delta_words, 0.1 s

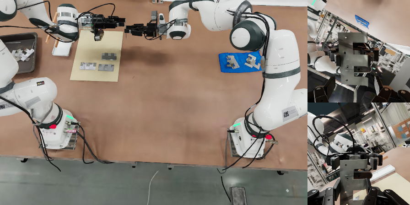R -140 854 794, -100 0 3, 2 48 87, 51. L -150 821 814, 100 1 1, -1 48 88, 77. Camera 1067, 2 93 37, 100 -2 0

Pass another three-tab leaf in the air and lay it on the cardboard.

R right 0 close 19 L right 0 close 40
